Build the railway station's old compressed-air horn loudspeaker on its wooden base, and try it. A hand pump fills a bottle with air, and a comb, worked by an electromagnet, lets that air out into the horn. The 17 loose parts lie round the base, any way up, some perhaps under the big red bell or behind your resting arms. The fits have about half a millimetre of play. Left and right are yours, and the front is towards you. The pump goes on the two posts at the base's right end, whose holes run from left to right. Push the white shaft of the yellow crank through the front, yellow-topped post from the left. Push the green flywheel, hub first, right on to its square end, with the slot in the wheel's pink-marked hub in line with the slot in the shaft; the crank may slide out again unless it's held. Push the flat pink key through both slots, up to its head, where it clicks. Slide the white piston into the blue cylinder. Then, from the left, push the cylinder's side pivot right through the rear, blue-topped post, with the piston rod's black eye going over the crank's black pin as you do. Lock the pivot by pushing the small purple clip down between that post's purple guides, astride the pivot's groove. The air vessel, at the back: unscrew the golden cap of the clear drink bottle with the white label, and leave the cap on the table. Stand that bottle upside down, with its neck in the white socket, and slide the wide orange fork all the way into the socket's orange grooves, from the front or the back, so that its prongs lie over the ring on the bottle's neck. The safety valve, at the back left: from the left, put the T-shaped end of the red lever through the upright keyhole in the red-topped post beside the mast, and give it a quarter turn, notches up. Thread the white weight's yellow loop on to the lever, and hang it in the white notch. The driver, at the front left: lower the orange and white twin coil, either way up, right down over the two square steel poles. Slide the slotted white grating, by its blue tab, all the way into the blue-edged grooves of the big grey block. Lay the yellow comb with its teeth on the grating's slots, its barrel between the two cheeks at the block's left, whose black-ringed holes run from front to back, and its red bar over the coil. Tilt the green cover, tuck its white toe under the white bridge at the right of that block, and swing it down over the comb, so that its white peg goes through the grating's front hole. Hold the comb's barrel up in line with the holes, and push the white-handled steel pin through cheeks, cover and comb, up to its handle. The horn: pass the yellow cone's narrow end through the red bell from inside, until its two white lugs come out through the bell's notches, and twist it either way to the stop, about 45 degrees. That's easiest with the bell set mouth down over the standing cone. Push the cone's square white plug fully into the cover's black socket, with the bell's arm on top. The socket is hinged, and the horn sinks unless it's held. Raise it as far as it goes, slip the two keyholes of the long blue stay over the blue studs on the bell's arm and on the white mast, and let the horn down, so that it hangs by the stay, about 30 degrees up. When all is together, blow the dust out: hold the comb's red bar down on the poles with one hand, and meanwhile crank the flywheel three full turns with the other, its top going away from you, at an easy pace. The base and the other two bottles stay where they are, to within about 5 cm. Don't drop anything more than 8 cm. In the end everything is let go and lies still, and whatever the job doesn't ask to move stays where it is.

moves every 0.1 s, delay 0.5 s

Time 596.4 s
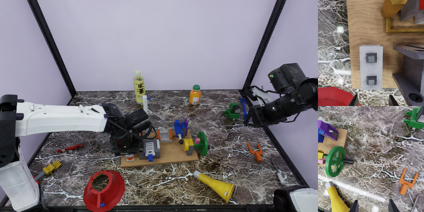C541 R581611353479588542596510527036 L468648346498597524599500510034

L461494497494524503500
L459496499494525502500
L460498499494527501500
L465501497495525501500
L463500498495526501500
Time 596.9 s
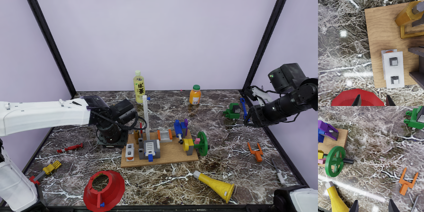C541 R581611353479588542596510527036 L456642349498597523600503496031

L464500498495528501500
L467501498495525500500
L464501499495526500500
L464501498495528500500
L468501498495526499500
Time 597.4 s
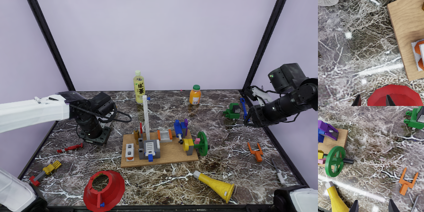C541 R581611353479588542596510527036 L439641352499598518597506475031

L466501498495527499500
L466501497495529499500
L469501497496526498500
L467500498496527499500
L467500499496529498500
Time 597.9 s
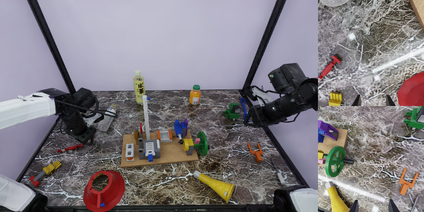C541 R581611353479588542596510527036 L424641354499599513588507453031

L471500500496526498500
L469503503496527498500
L469506505496528498500
L472507505497526497500
L472511505497525497500
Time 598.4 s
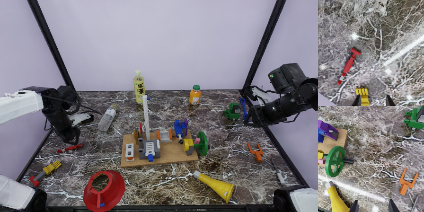C541 R581611353479588542596510527036 L408641355499600508575506434031

L476512506498524497500
L478514508499522497500
L483511509501518497500
L488511510502515497500
L492511510503512498500
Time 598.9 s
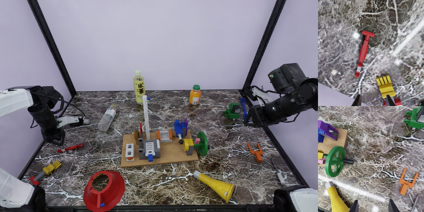C541 R581611353479588542596510527036 L393643356498600502557503418031

L494512509503509498500
L495512507503507498500
L495513504502506498500
L497513501501505498500
L499514500500504498500
